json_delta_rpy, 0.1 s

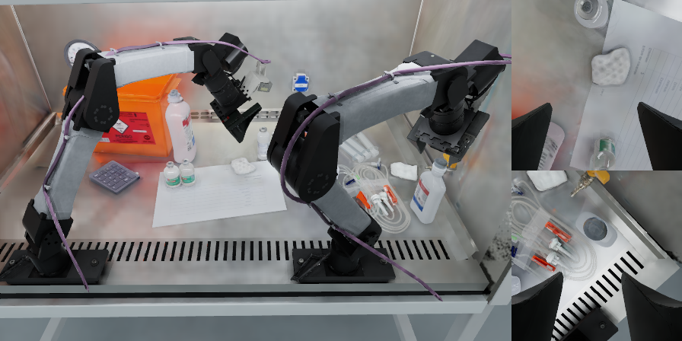R 129 -502 219, 46 -46 -76, -71 -71 0, 58. L 358 -69 133, 25 -42 -87, -91 -42 -6, 86. Camera -472 -128 681, 76 0 -64, 0 -100 -1

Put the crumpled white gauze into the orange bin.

{"left": {"position": {"x": -0.2, "y": -6.5, "z": -9.1}, "rotation": {"roll": -0.6, "pitch": 0.3, "yaw": 0.7}, "grip": 1.00}}
